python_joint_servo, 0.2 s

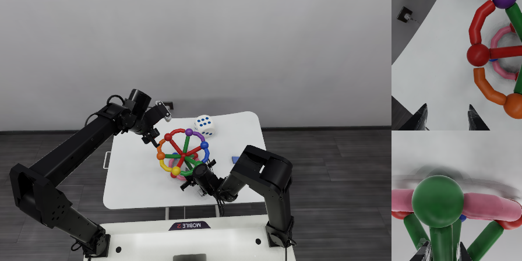R joints 54 111 29 46 18 -175, 281 -13 59, 69 43 -58, -58 81 -9, 21. L joints -28 92 81 -50 -4 32, 357 123 238, 41 -17 -89, -80 -54 -26, 33. Camera -101 -23 925, 54 -2 -84, -5 -100 -1
right.servo_j([0.949, 1.944, 0.514, 0.796, 0.320, -3.052])
right.gripper.move(0.021)
left.servo_j([-0.490, 1.608, 1.411, -0.876, -0.061, 0.555])
left.gripper.move(0.033)

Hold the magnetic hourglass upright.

right.servo_j([0.946, 1.942, 0.512, 0.798, 0.305, -3.051])
right.gripper.move(0.000)
left.servo_j([-0.547, 1.834, 1.696, -1.081, -0.066, 0.669])
left.gripper.move(0.032)
